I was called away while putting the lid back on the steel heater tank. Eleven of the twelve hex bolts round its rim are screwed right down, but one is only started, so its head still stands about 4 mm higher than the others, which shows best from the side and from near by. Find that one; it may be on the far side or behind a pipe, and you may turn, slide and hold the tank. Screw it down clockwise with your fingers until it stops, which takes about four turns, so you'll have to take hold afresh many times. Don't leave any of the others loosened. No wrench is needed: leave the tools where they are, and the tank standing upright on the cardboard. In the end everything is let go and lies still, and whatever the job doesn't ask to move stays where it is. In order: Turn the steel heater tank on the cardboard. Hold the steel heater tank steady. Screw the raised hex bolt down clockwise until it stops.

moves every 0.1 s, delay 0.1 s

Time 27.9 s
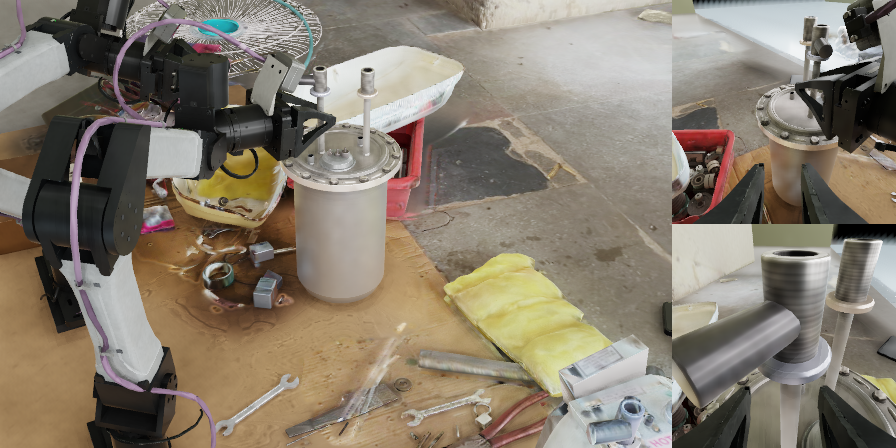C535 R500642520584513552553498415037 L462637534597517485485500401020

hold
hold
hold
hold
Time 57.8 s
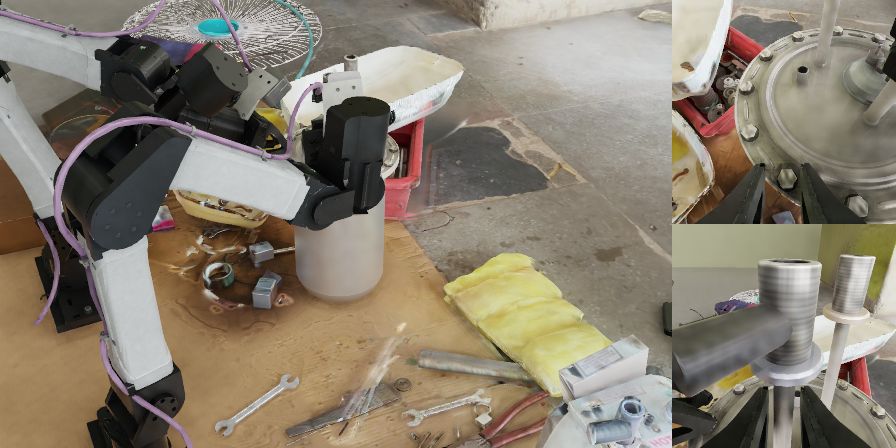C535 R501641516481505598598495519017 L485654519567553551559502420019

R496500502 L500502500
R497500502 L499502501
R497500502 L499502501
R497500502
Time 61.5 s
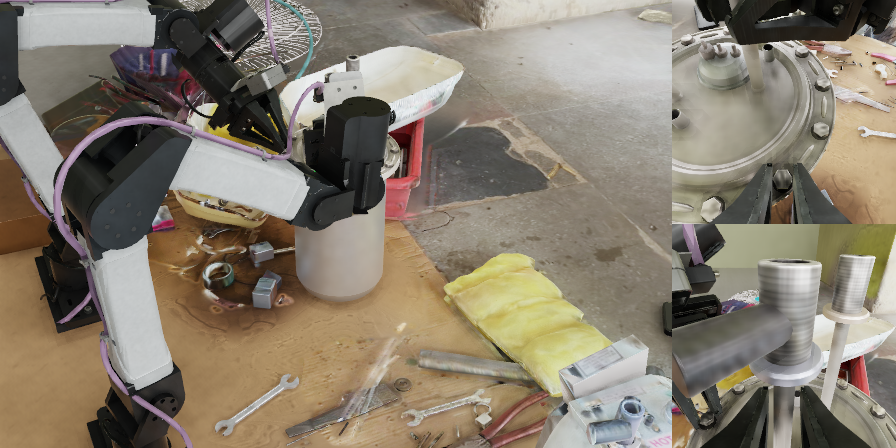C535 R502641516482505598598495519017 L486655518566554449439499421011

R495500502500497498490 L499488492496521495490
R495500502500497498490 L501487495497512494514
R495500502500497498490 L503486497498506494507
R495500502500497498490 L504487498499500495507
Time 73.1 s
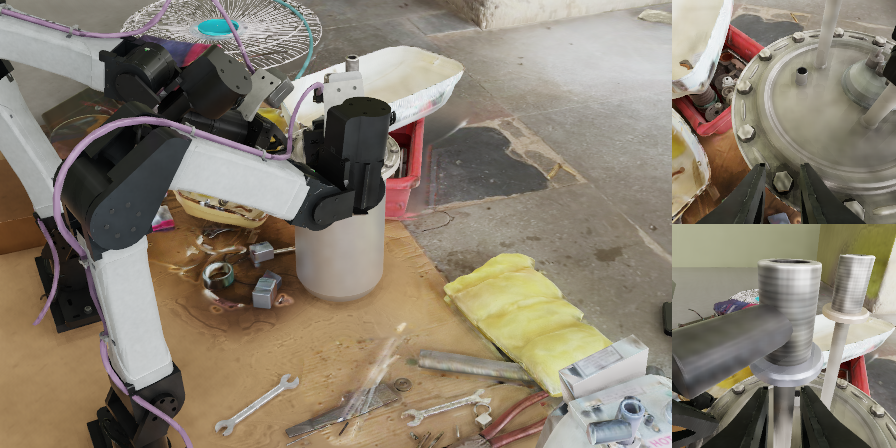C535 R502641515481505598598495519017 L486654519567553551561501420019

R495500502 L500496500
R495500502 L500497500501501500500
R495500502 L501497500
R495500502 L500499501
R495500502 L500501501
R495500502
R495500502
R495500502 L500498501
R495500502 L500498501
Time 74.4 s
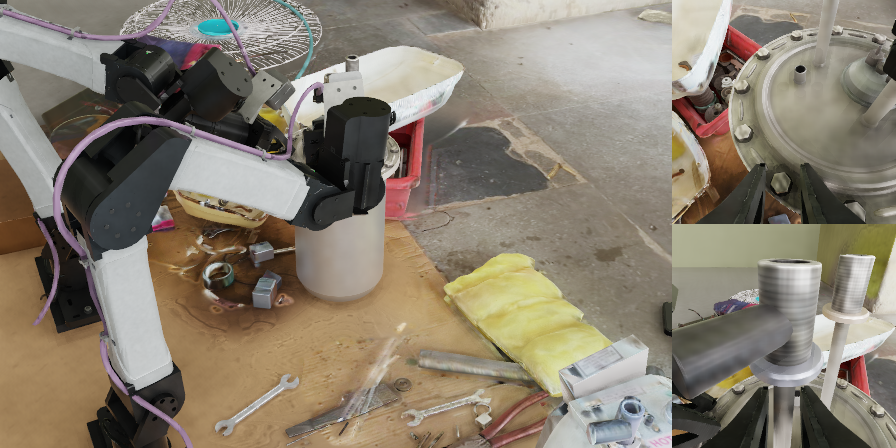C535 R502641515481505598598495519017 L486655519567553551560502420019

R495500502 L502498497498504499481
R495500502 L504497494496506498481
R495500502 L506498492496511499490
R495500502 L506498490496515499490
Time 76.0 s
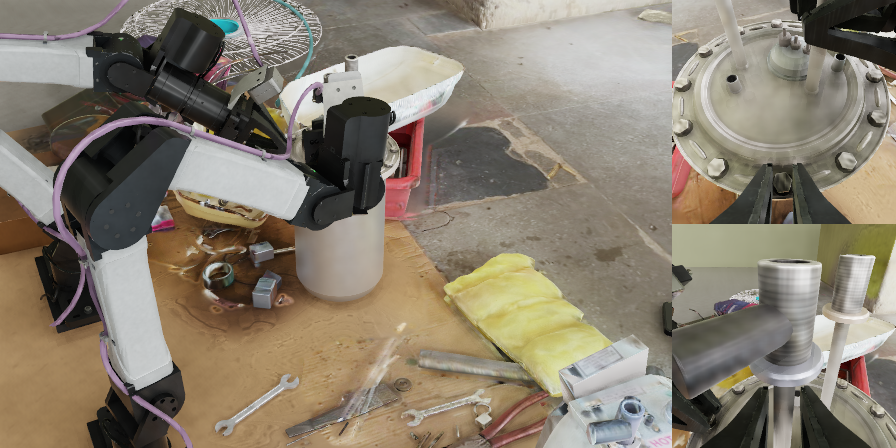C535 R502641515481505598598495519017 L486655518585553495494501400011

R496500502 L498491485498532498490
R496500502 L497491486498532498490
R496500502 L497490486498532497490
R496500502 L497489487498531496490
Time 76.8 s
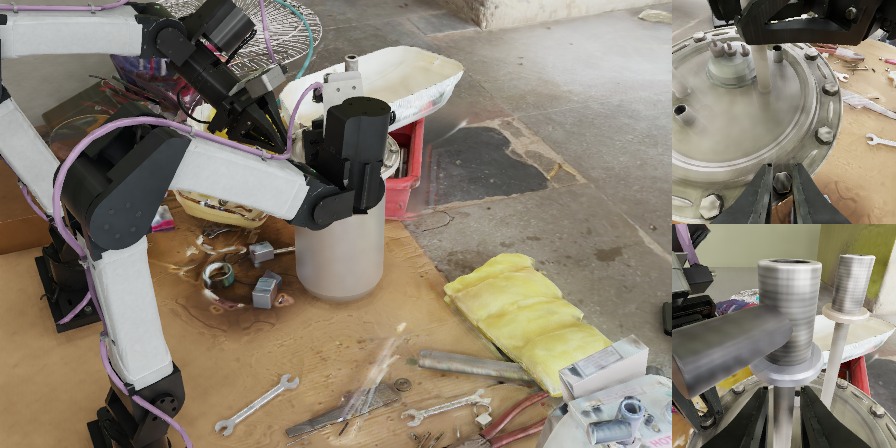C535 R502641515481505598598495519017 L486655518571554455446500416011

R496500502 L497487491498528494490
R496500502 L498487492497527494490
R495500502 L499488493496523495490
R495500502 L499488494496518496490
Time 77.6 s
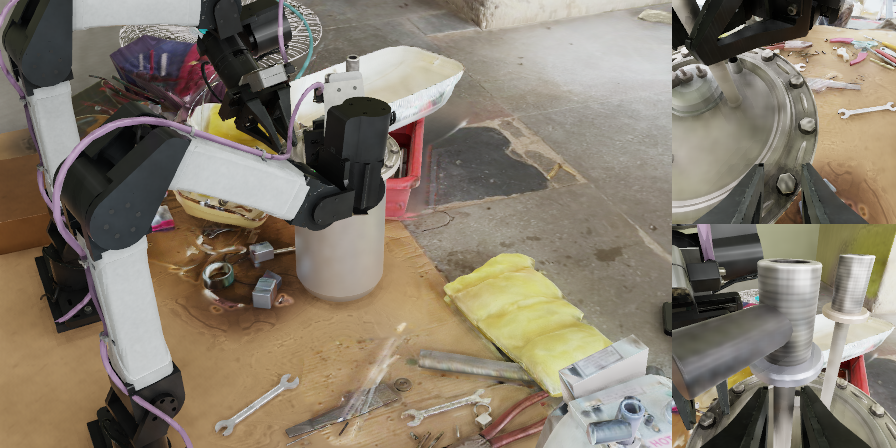C535 R502641515482505598598495519017 L486654518552554434420504440020

R495500503 L502490500496488502500
R495500503 L502489500496482502500
R495500503 L503489500496477501500
R495500502500497499490 L505490502495474501500
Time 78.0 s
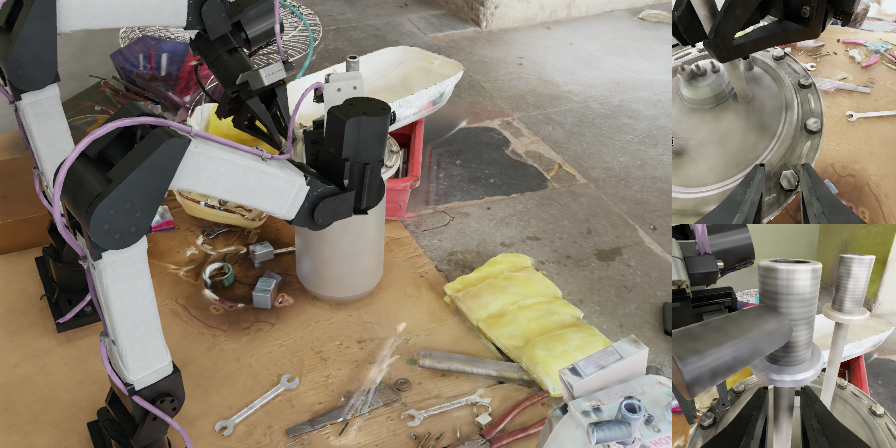C535 R502641515482505598598495519017 L486653519559555441427504431019

R495500503500497499490 L507493502494473501500
R495500503 L508494505494473501500
R495500502500497499490 L508493506494472500500
R495500503500497499490 L508493507495472499500
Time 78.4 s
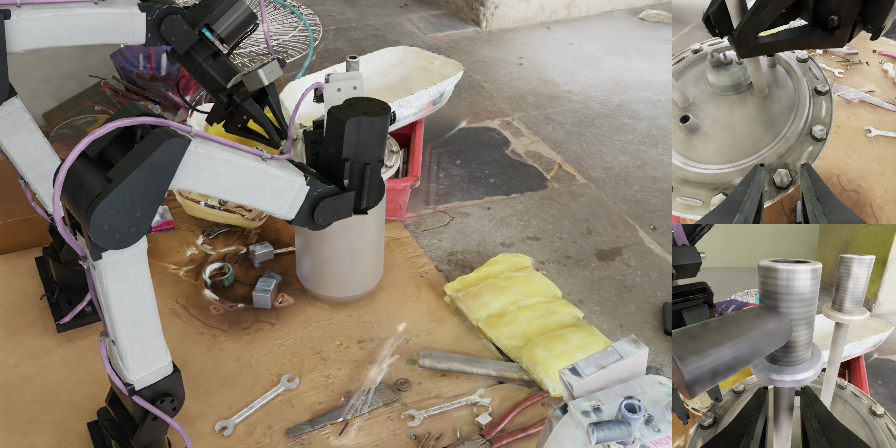C535 R502641515482505598598495519017 L485652519572555457446504416019

R494500503500497499490 L507493507495471499500
R495500503500497499490 L507493508495471498500
R495500502500497499490 L506493509495470498500
R495500503 L506493510495470498500
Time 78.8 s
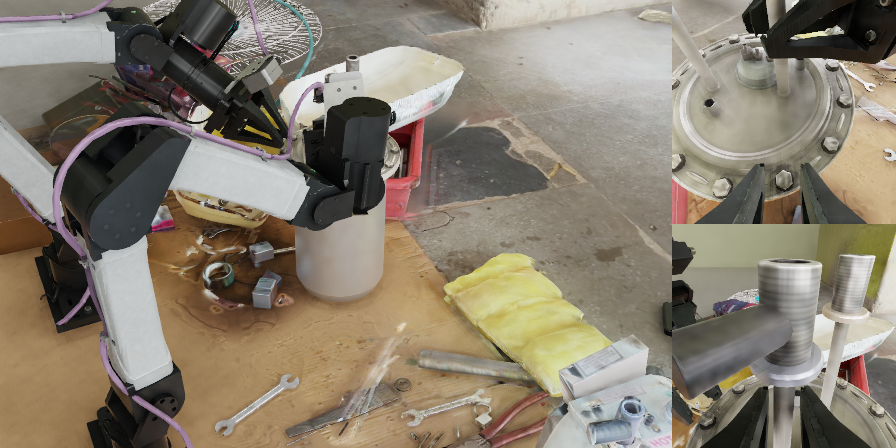C535 R502641515482505598598495519017 L485652518581554476469504405019

R495500503500497499490 L505493510495470498500
R495500503500497499490 L504494511496469497500
R495500503 L503495511496469497500
R495500502500497499490 L502495512496469497500
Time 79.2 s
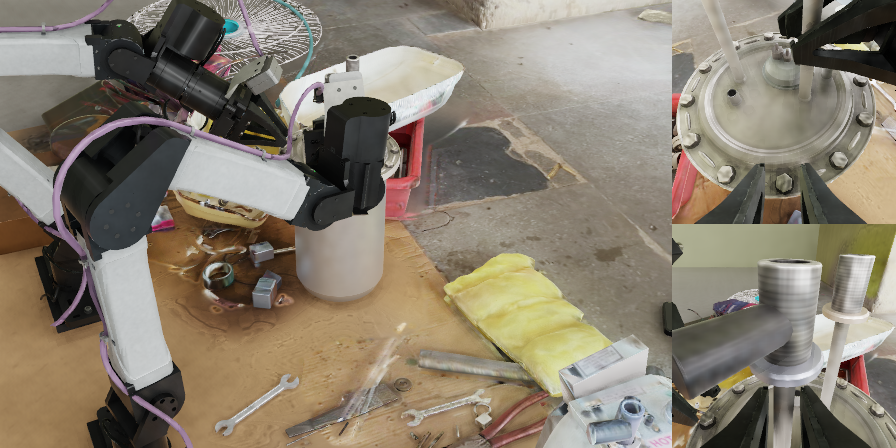C535 R502641515482505598598495519017 L486651518585553496493504400019

R495500502 L501495512496468498500
R495500503500497499490 L499498512496468500500
R495500503500497499490 L498497512496468500500
R495500503500497499490 L498497513497468499500
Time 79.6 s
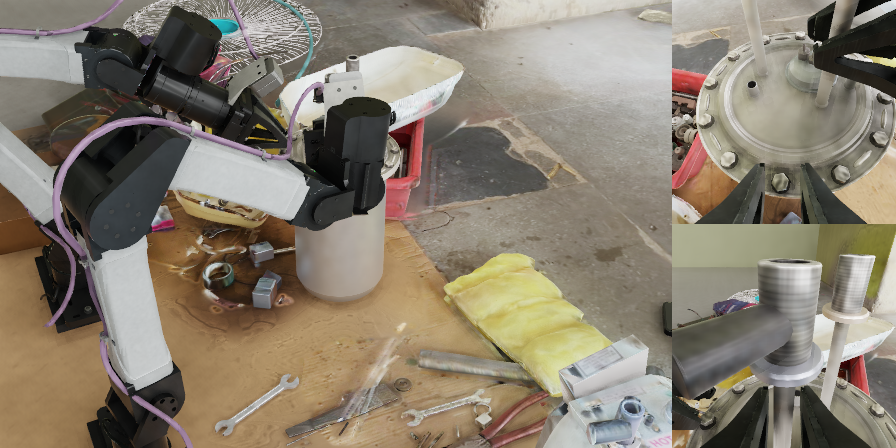C535 R502641515482505598598495519017 L485652518583553517518503402019

R495500503 L499493512497469498500
R495500503500497499490 L499490510498469496500
R495500503 L500491509498472496500
R495500503 L500494507498474497500
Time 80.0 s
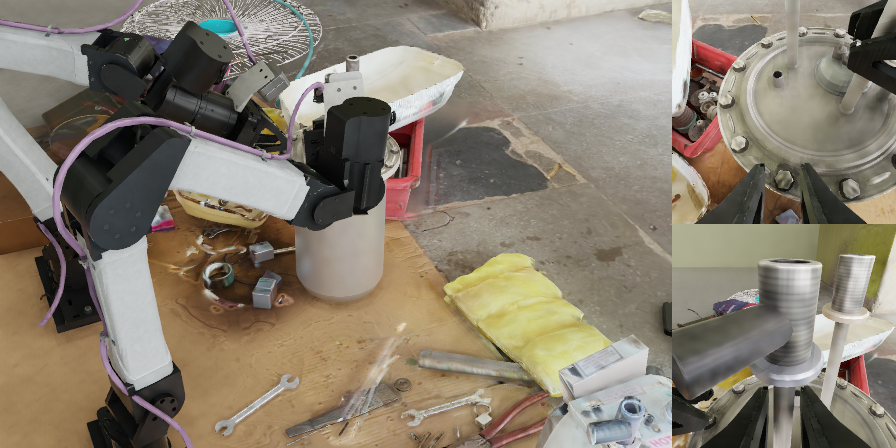C535 R502641515482505598598495519017 L486652518576554536542503409019

R495500503500497499490 L499498507498480497500
R495500503 L500500505499486498500
R495500503500497499490 L500502503499490498500
R495500503500497499490 L501502501499493498500
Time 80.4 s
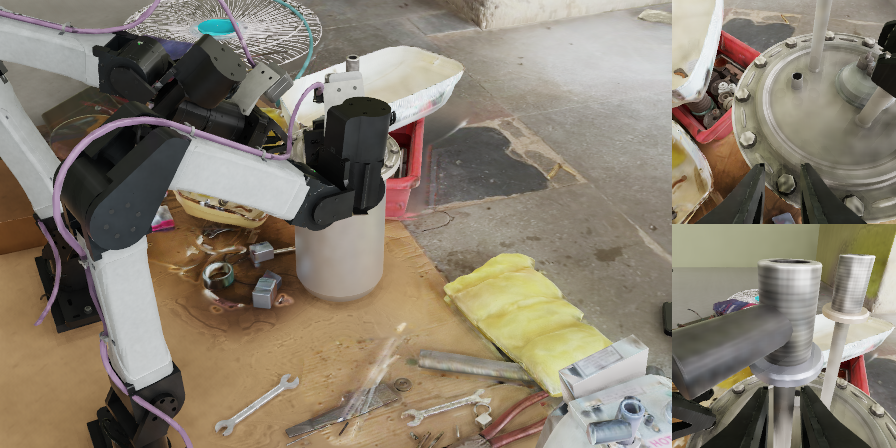C535 R502641515482505598598495519017 L486653519569553548556502417019

R495500503500497499490 L502504500499496499500
R495500503 L501506500
R495500503 L501506500
R495500503 L501506500
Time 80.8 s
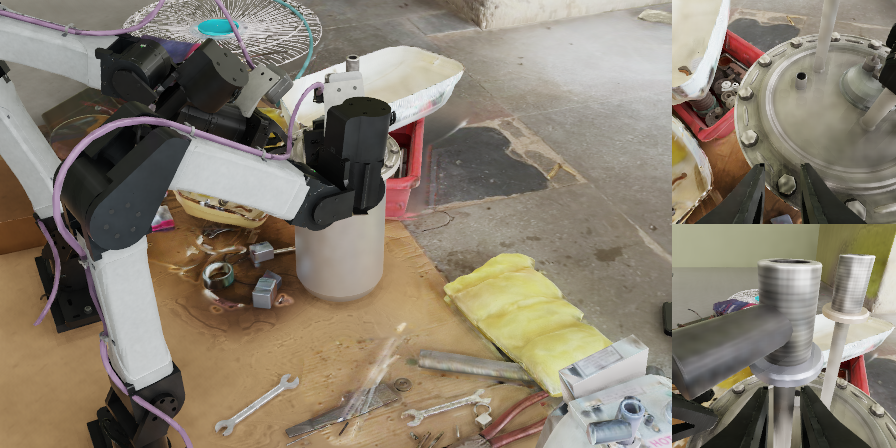C535 R502641515482505598598495519017 L486653519569553550558502418019

R495500503500497499490 L502503499
R495500503 L502502499
R495500503500497499490 L502502499
R495500503500497499490 L502502499
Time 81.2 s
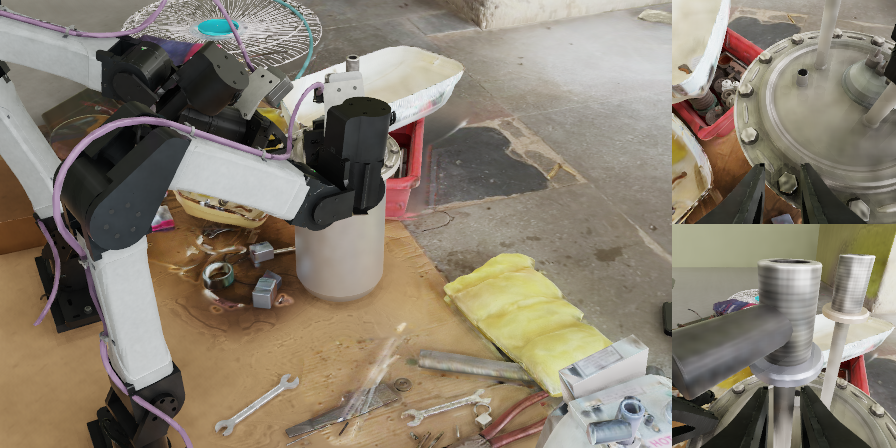C535 R502641515482505598598495519017 L486654519568553550558502419019

R495500503500497499490 L501502499
R495500503500497499490
R495500502
R495500503500497499490
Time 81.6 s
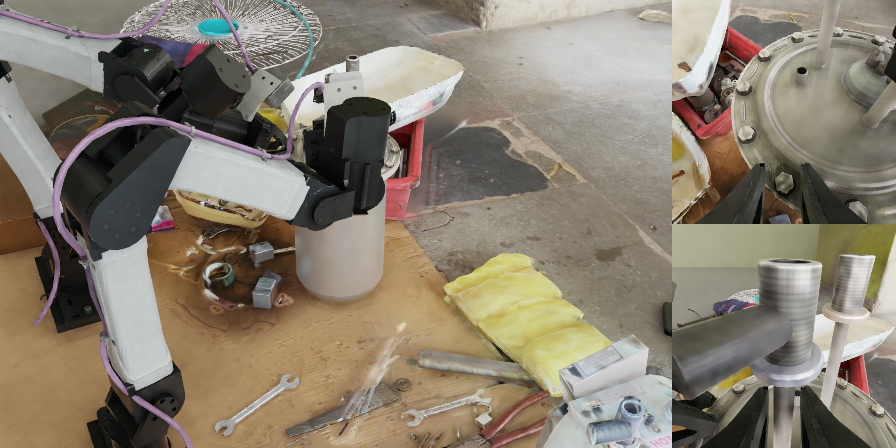C535 R502641515482505598598495519017 L486655519568553551559501419019

R495500503500497499490
R495500503500497499490 L503499497499503500480
R495500503500497499490 L506498493497505499480
R495500502 L506498492498510499491
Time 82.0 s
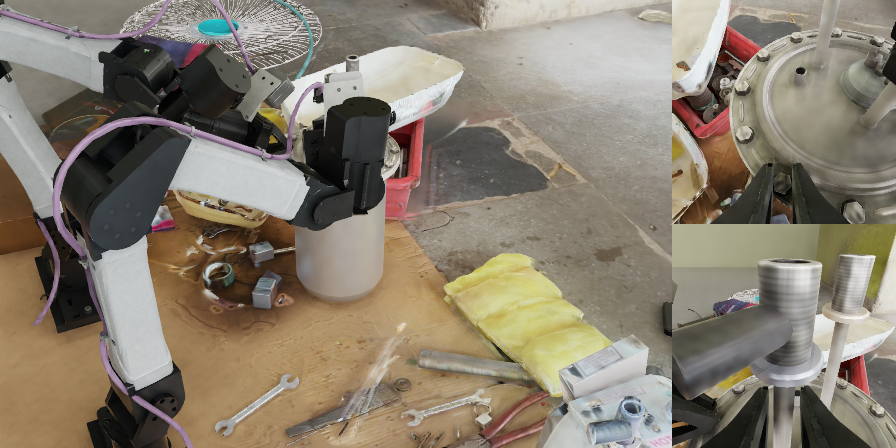C535 R502641515482505598598495519017 L486655519568553550559500419010

R495500503 L506498490498515500490
R495500503 L507497488499524499490
R495500502 L507497485499530499490
R495500503 L506496484499534498490
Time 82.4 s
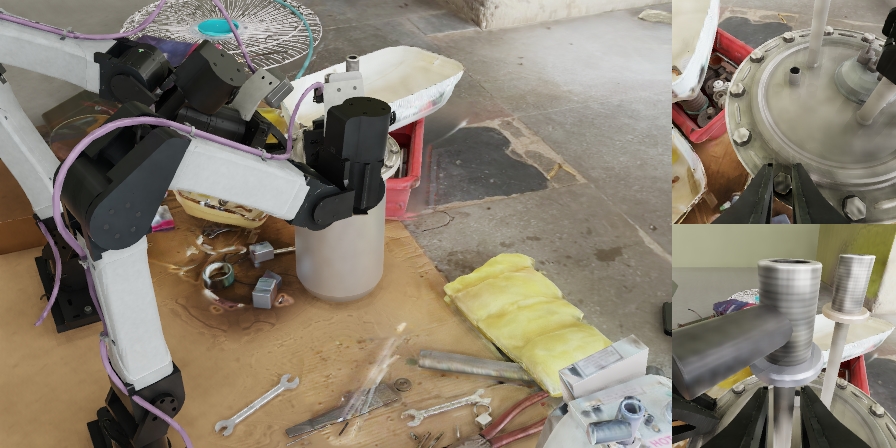C535 R502641515482505598598495519017 L486655519571553546555500416010

R495500503 L506495483500535498490
R495500502 L505494482500536497490
R495500502 L504493482500536497490
R495500503500497499490 L503494482500536497490
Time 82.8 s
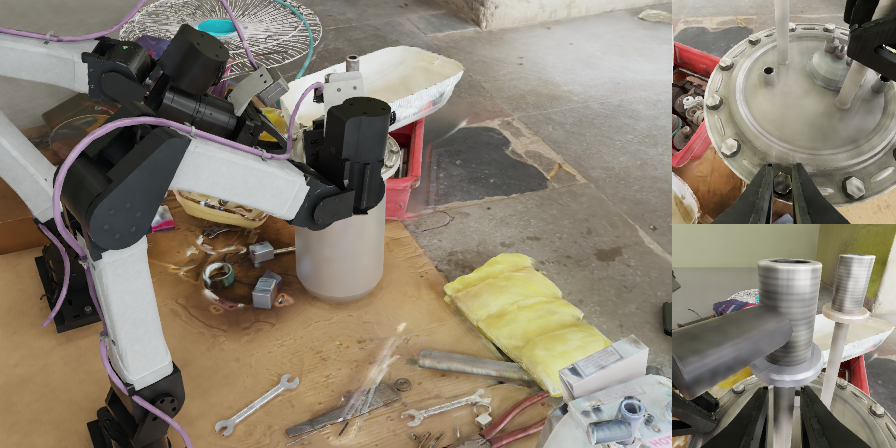C535 R502641515482505598598495519017 L486655519581553524529500404010

R495500503500497499490 L502495482500535498490
R495500503500497499490 L500495481500535498490
R495500502500497499490 L499494482499535498490
R495500503500497499490 L498494482499535498490
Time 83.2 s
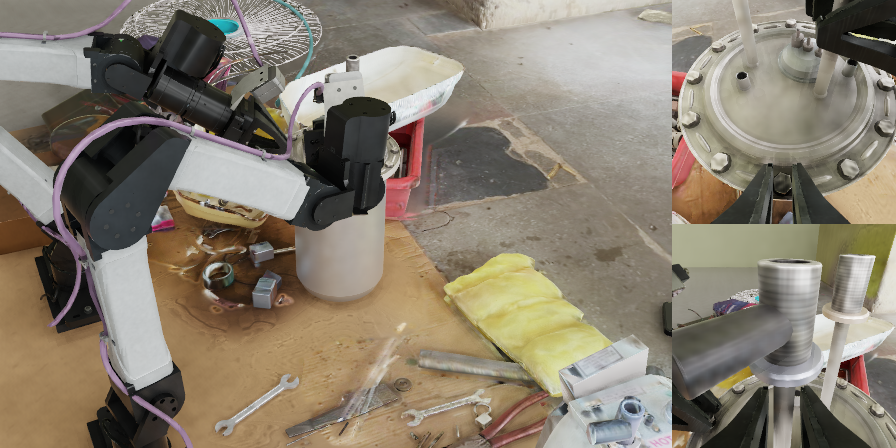C535 R502641515482505598598495518017 L486655518584554505506500400010

R495500503500497499490 L498493482499535497490
R495500503500497499490 L497492483499535497490
R495500502500497499490 L497491484499534496490
R495500502500497499490 L496491484499534496490
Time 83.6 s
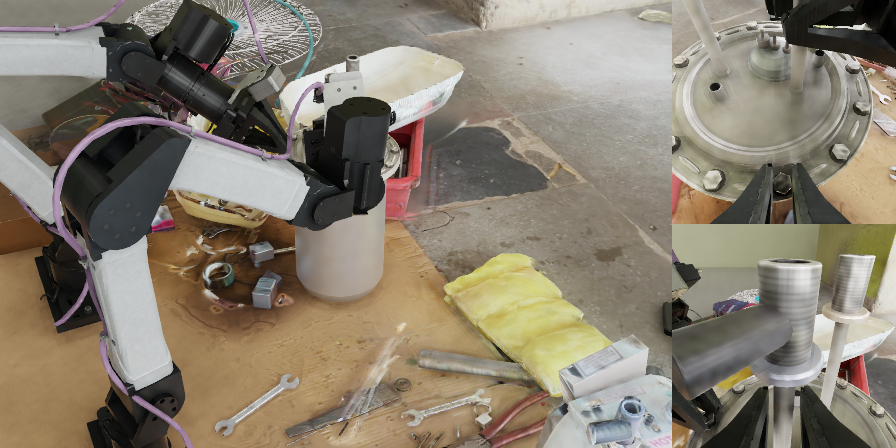C535 R502641515482505598598495518017 L486655518582554481477500403011

R495500503500497499490 L496490485499533495490
R494500503500497499490 L496490486499533495490
R495500503500497499490 L496489487499532494490
R495500503500497499490 L496489487498531494490
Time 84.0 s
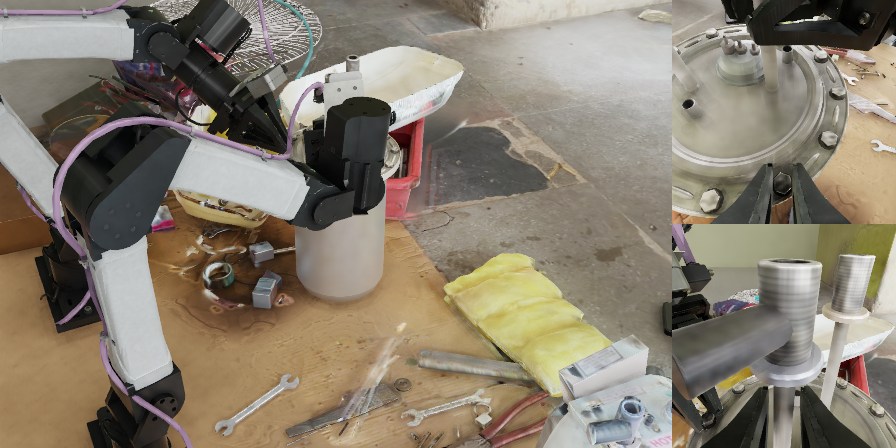C535 R502641515482505598598495518017 L486655518574554460453500412011

R494500503500497499490 L496488488498530493490
R494500502500497499490 L496488490498529493490
R494500502500497499490 L497488492497528493490
R494500503500497499490 L498489493496523494490
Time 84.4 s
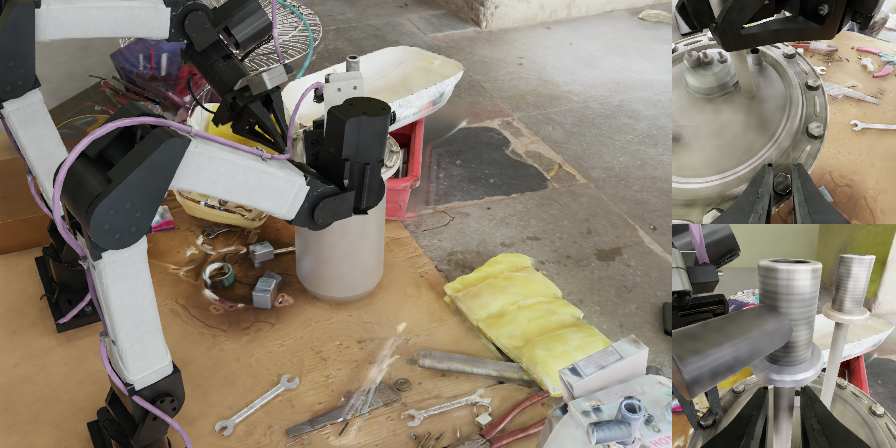C535 R502641515482505598598495518017 L486655518561555443432500427011

R494500503500497499490 L499489494495518495490
R494500503500497498490 L501488495496511494514
R494500503500497498490 L503486497497505494507
R494500503500497498490 L503488499498499496508
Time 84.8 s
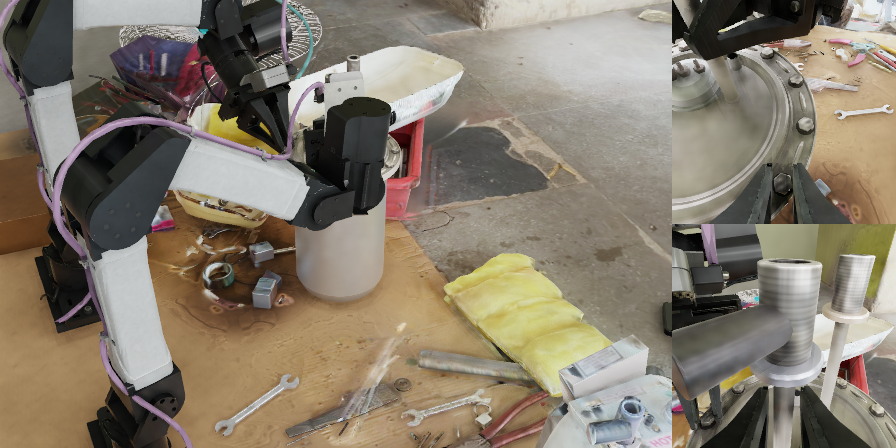C535 R502641515482505598598495518017 L486655518551555434421500439016

R495500502500497499490 L502489501499495498500
R494500502501497499490 L502488501498489499500
R494500503501497499490 L502486500498484498500
R495500502500497499490 L503486500498479497500
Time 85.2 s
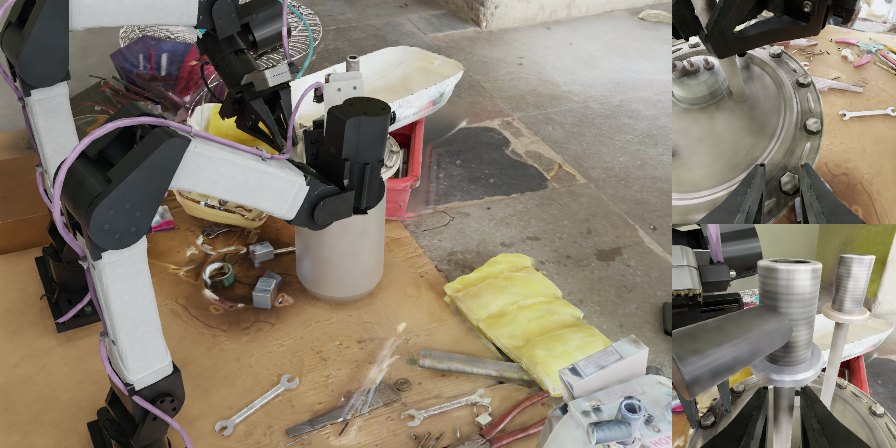C535 R502641515482505598598495518017 L487654519553555436424499436019

R494500502500497499490 L503486500497476497500
R494500503500497499490 L504487501497475497500
R494500502500497499490 L505488503497474497500
R495500502500497499490 L506489505497473496500
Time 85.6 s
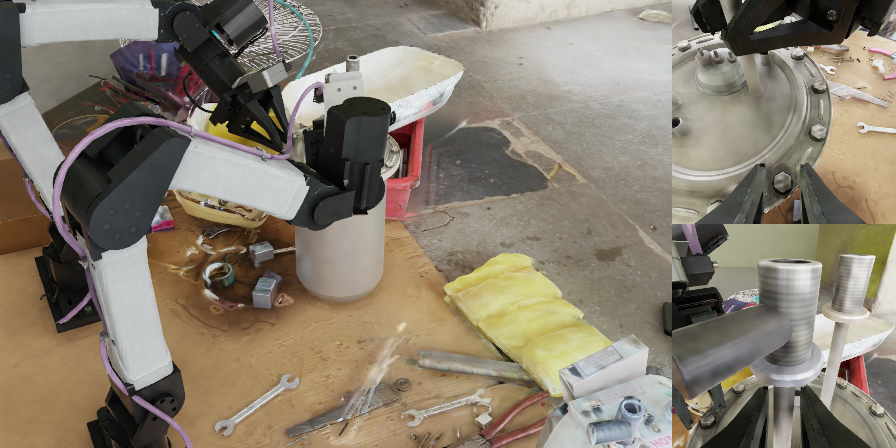C535 R502641515482505598598495518017 L486653518568556452442501419019

R495500503501497499490 L505489506497473496500
R494500503501497499490 L505489507497473496500
R494500503500497499490 L505488508498473495500
R495500503500497499490 L504489508498472495500
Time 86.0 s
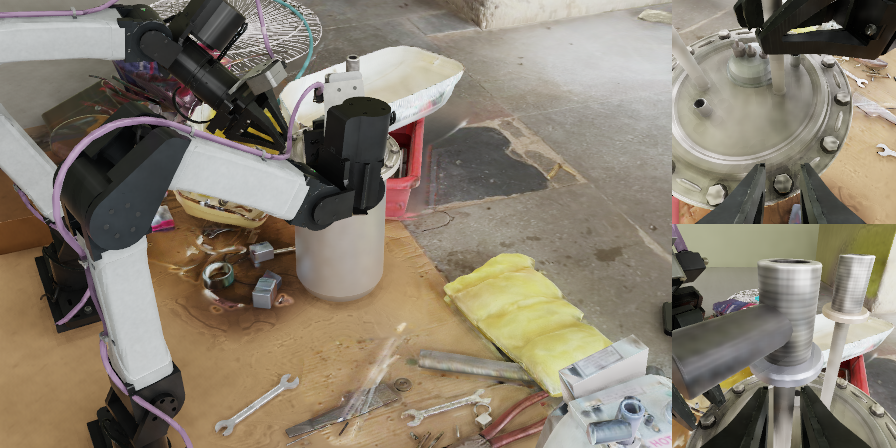C535 R502641515482505598598495518017 L486653518578555471465501406019

R495500502500497499490 L502490508498472495500
R495500502500497499490 L502489509498471495500
R494500503500497499490 L502489510498471495500
R494500503501497499490 L501490511498471496500
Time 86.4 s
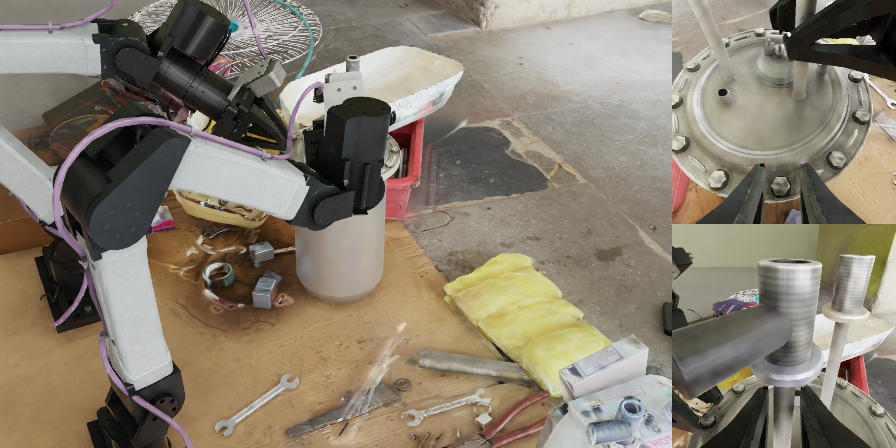C535 R502641515482505598598495518017 L486652518584554492489502401019

R495500502501497499490 L500491512498471496500
R495500502500497499490 L497494512498471498500
R495500503500497499490 L495495512499471499500
R494500503500497499490 L495495511499470499500
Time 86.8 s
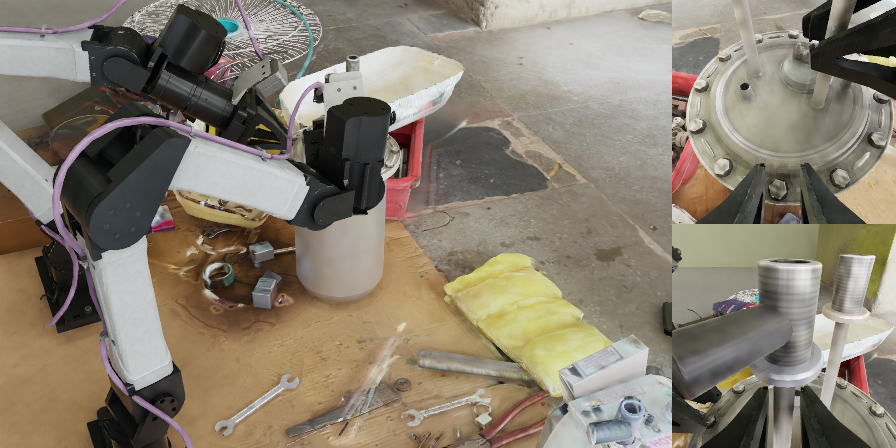C535 R502641515482505598598495518017 L487652518583554512513501401019

R495500502501497499490 L495494511499470498500
R494500502501497499490 L496491511499471497500
R494500503500497499490 L496488512499471496500
R494500503500497499490 L497488510500473496500
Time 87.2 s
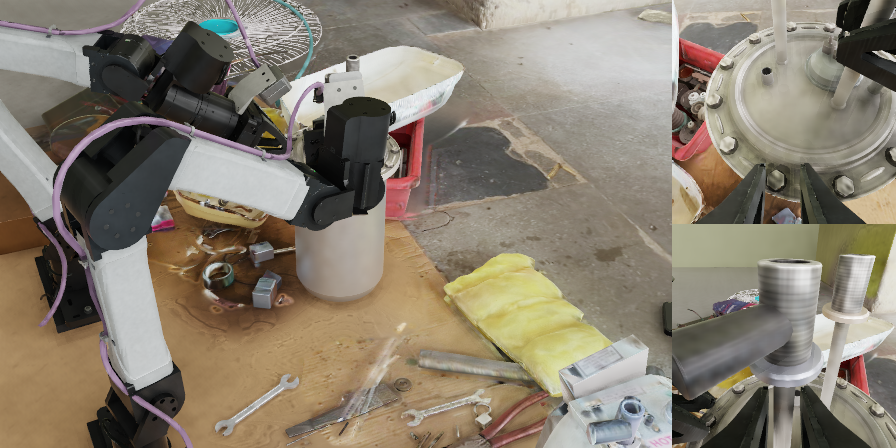C535 R502641515482505598598495518017 L486653517578556530534502406019

R495500503500497499490 L498491507500476496500
R495500503500497499490 L497496506500482497500
R495500502501497499490 L497499506500487498500
R495500502501497499490 L498500505500492498500
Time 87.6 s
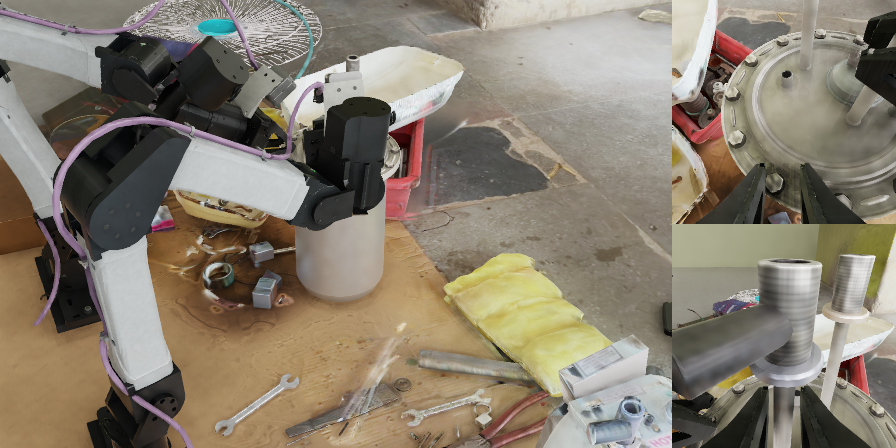C535 R502641515482505598598495518017 L487653518570554547555502417019

R494500503501497499490 L499498503499495498500
R494500503500497499490 L500500502
R495500502500497499490 L500503501500499499500
R495500502500497499490 L500503500
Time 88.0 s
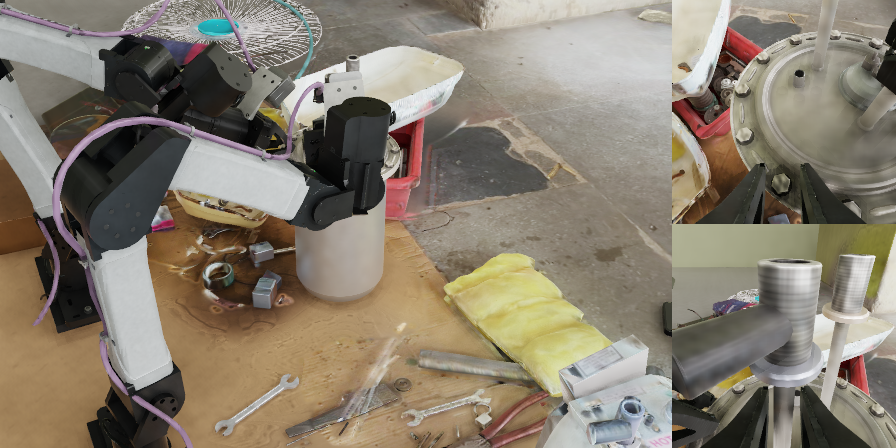C535 R502641515482505598598495518017 L486654519568553551559501420019

R494500503500497499490 L500503500
R494500503501497499490
R495500502500497499490
R495500502500497499490
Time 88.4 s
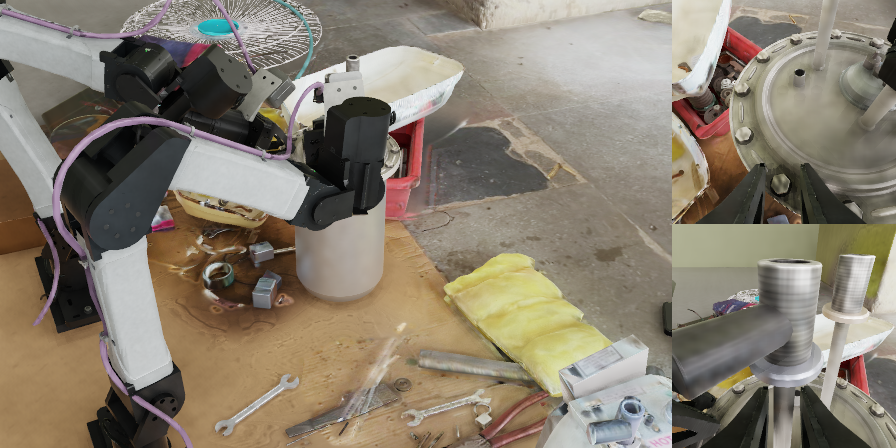C535 R502641515482505598598495518017 L486654519568553551560501420019

R495500503500497499490
R494500503501497499490
R494500503500497499490
R495500502500497499490
R495500502500497499490
R494500503501497499490
R494500503500497499490 L501500498498503500481
R495500502500497499490 L503500495497505499481
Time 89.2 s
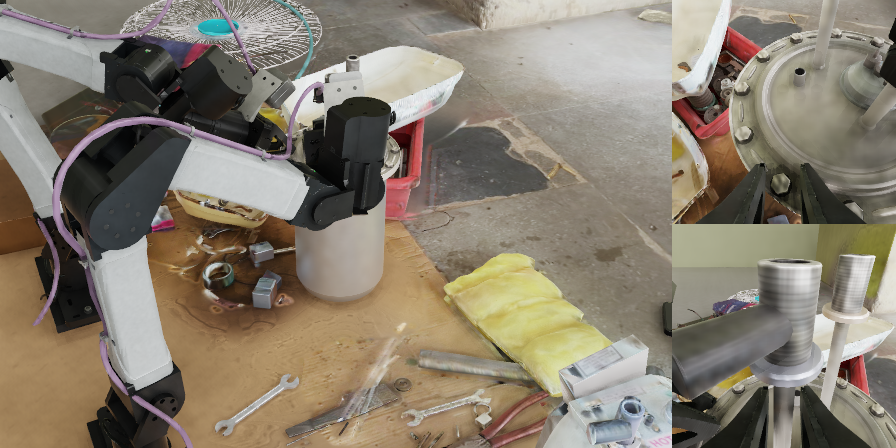C535 R502641515482505598598495518017 L486655519568553551560501420015

R495500502500497499490 L504499493497511499490
R494500503500497499490 L505500490497517499490
R494500503500497499490 L506499488497524499490
R495500503500497499490 L506498486498529499490
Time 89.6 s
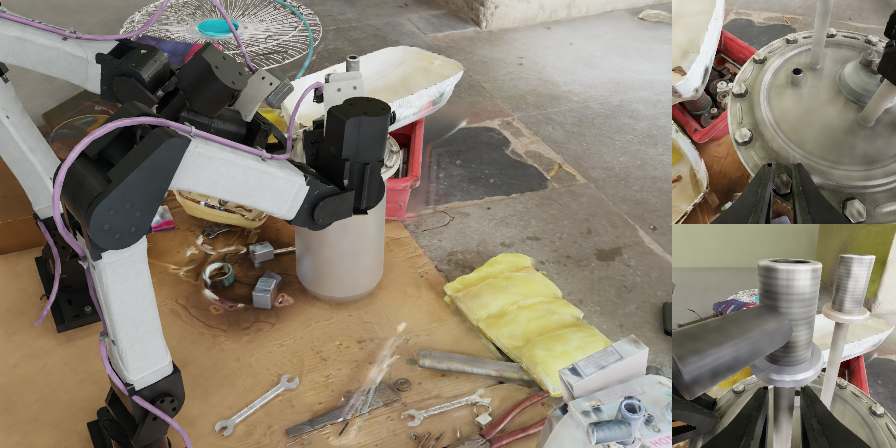C535 R502641515482505598598495518017 L486655519570552549556501417011

R495500502500497499490 L505497485498531499490
R495500502500497499490 L505496484499533499490
R495500503500497499490 L504495483499534498490
R494500503500497499490 L503495483499534498490
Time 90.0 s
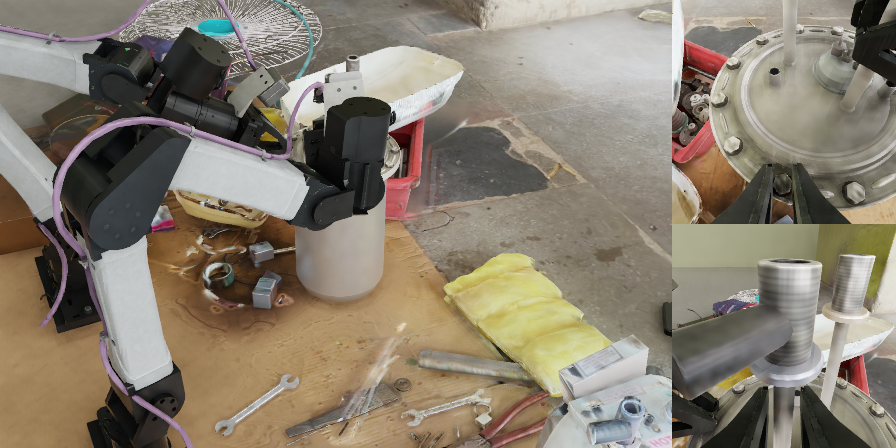C535 R502641515482505598598495518017 L486655519580553529534501406011

R495500502500497499490 L502495483499535498490
R495500502500497499490 L501496483499534499490
R494500503500497499490 L500496482499534499490
R494500503500497499490 L498496482499534499490
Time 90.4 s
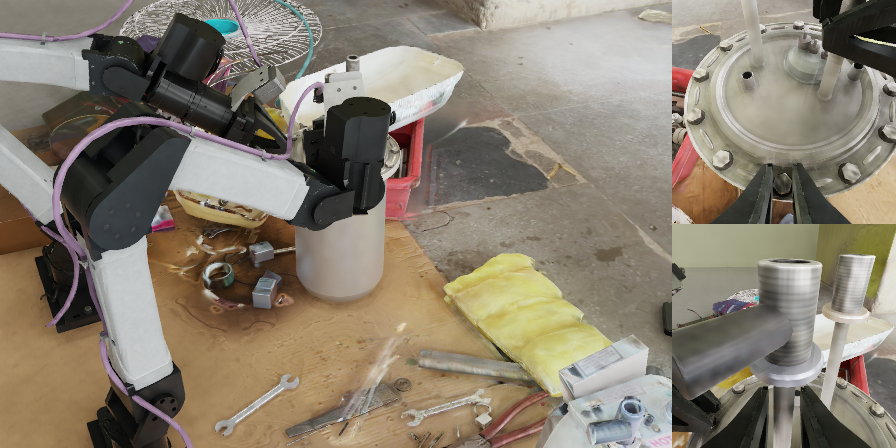C535 R502641515482505598598495518017 L486655518584553507509500400011

R495500502500497499490 L497495483499534499490
R495500502500497499490 L497494483499534498490
R494500503500497499490 L496493484499534498490
R494500503500497499490 L496493485499534497490
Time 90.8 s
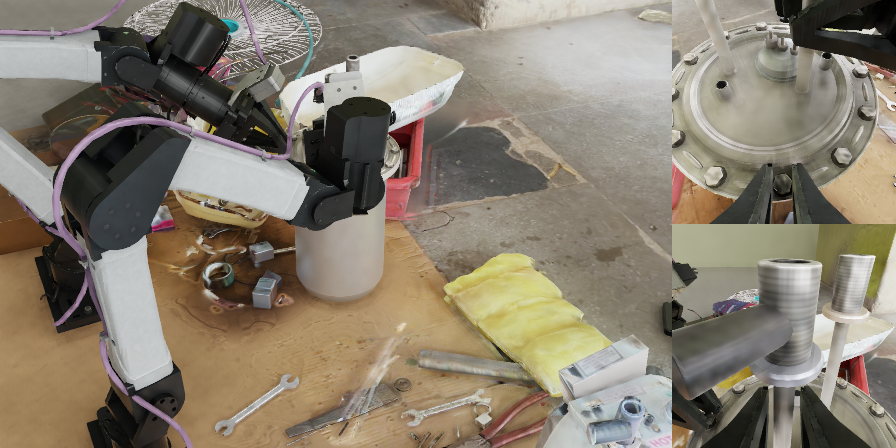C535 R502641515482505598598495518017 L486655518584553488486500401011

R495500503500497499490 L496492485499533497490
R495500502500497499490 L495491486499532496490
R495500502500497499490 L495491487499532496490
R494500503500497499490 L495490488499532495490
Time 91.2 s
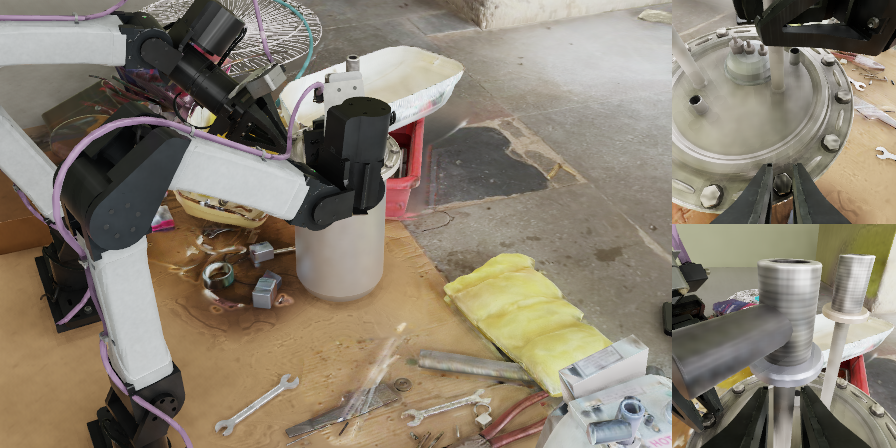C535 R502641515482505598598495518017 L486655518577553465458500409011

R494500502501497499490 L495490488499531495490
R494500503501497499490 L495489489499530494490
R494500503500497499490 L496489491498528494490
R494500503500497499490 L496489492498527494490
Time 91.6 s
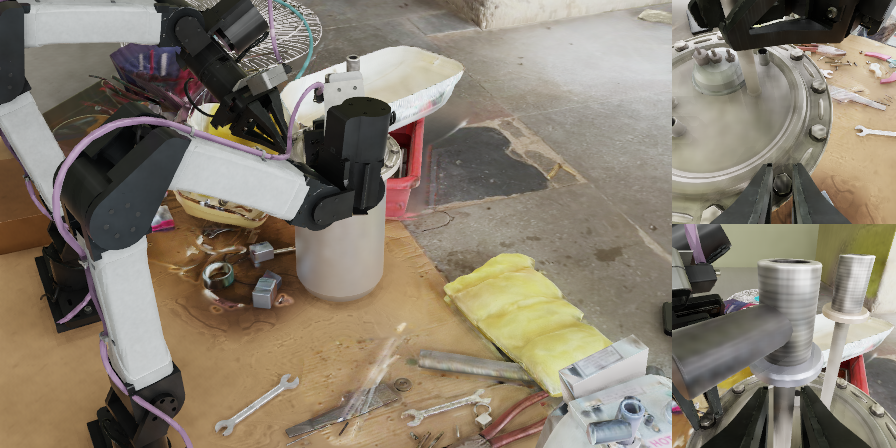C535 R502641515482505598598495518017 L486655518565554446436500423011

R494500503500497498490 L497490493497523495490
R494500502500497499490 L498490494496518496490
R494500502500497499490 L500489496497511495514
R494500503500497499490 L503487498498505494507
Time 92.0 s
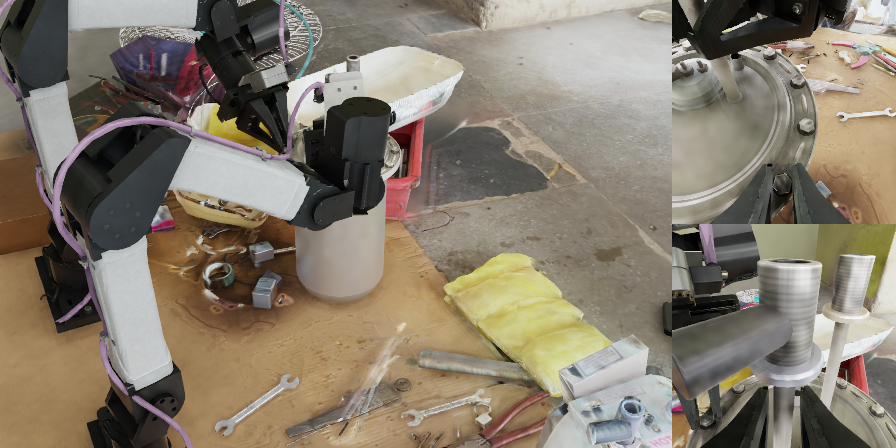C535 R502641515482505598598495518017 L486655518552554434422500438011

R494500503500497499490 L503489500498499497508
R494500502500497499490 L502490501499495500500
R494500502500497499490 L502488501498489500500
R494500503500497499490 L502487501498483500500
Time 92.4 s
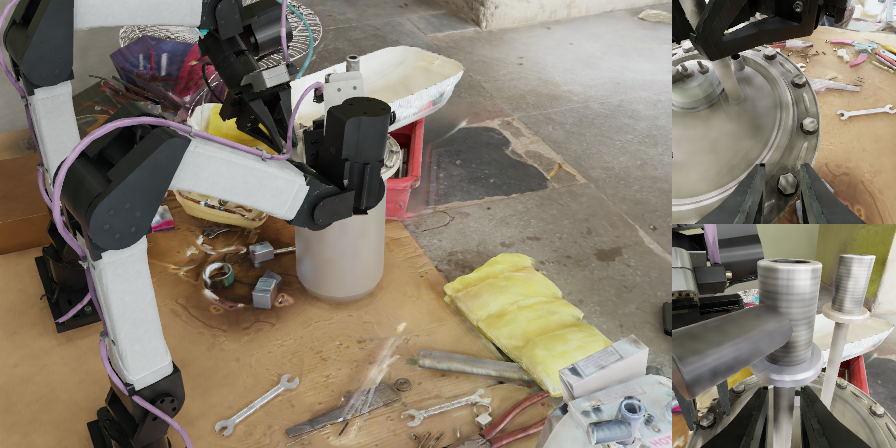C535 R502641515482505598598495518017 L487655518552554434421500438019

R494500503500497499490 L502486501498478498500
R494500502500497499490 L504486501497475498500
R495500502500497499490 L505487502496474497500
R494500503500497499490 L506487504496473497500
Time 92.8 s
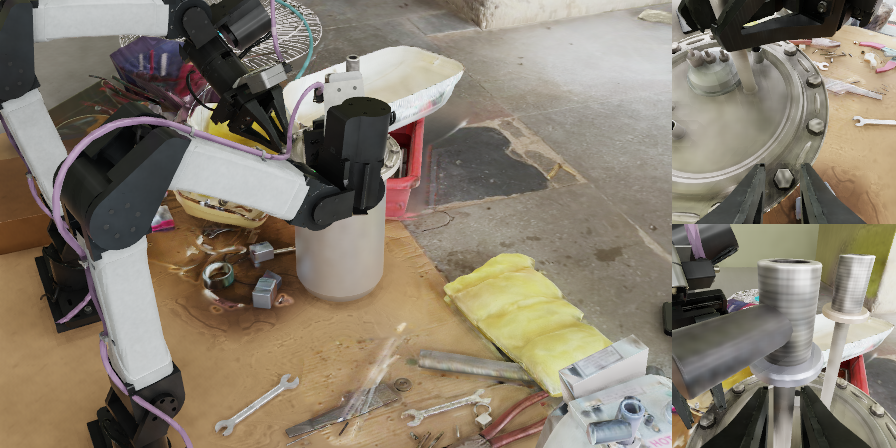C535 R502641515482505598598495518017 L486654518565556448436502423019

R494500502500497499490 L507488505496473497500
R494500502500497499490 L506487506496472497500
R494500502500497499490 L506487507496472496500
R494500502500497499490 L505488508497472496500
